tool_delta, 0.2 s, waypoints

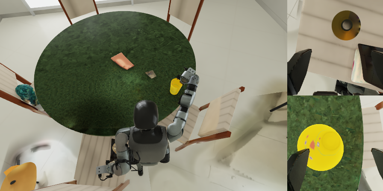R 270 851 570, 15 92 37, 75 14 -65, 81. L -303 1197 12, -39 92 -4, -15 -2 99, 81. Camera 1029, -2 88 48, 100 2 0

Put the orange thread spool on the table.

R500500500500500500501 L509503507500502500501
